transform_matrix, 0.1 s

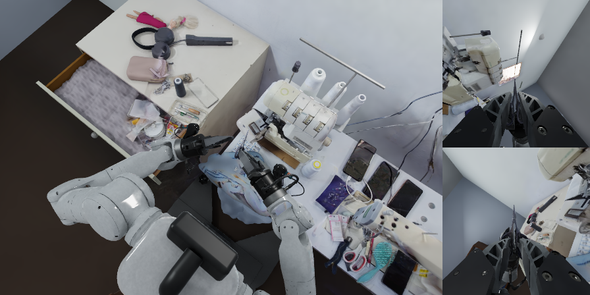R 321 81 236, 33 94 -8, 45 -23 -86, 17. L 337 143 238, 63 -65 42, -49 9 87, 12. Camera 94 -16 1044, 24 19 -95, 62 -78 0
right matrix: 0.830 0.448 0.332 0.321 -0.251 -0.232 0.940 0.081 0.498 -0.863 -0.080 0.236; gripper: 0.017
left matrix: 0.608 -0.485 0.628 0.337 0.751 0.094 -0.654 0.143 0.258 0.869 0.422 0.238; gripper: 0.012

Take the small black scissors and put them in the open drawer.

right matrix: 0.833 0.459 0.308 0.321 -0.255 -0.176 0.951 0.096 0.490 -0.871 -0.030 0.247; gripper: 0.000
left matrix: 0.600 -0.464 0.652 0.333 0.782 0.167 -0.601 0.132 0.170 0.870 0.463 0.250; gripper: 0.011
